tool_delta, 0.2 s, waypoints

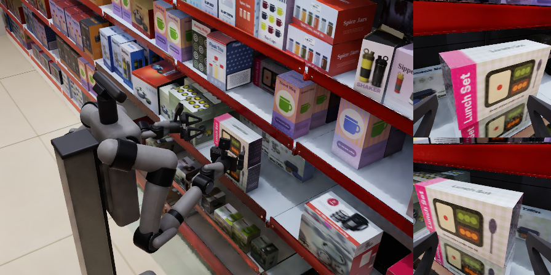R 105 1131 1565, 41 1 91, 91 0 -41, 90. L -27 1136 1751, 99 1 10, 10 0 -99, 90. Base. Camera 1072, 0 56 83, 100 0 0

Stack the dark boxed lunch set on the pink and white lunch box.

done
